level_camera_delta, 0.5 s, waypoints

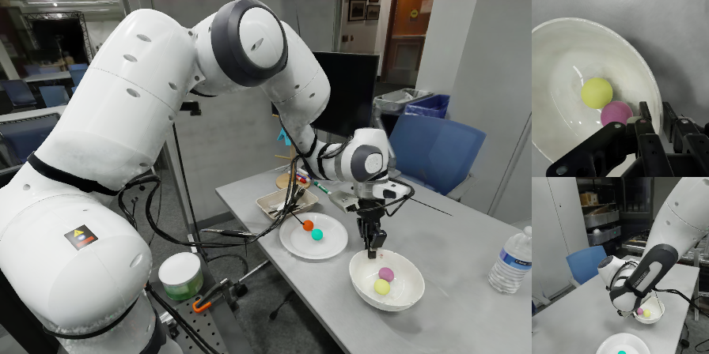R 264 571 537, 2 94 -34, -8 34 94, 17. Camera 641, -3 50 87, 100 6 0

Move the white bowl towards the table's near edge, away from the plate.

R504507503503499500484
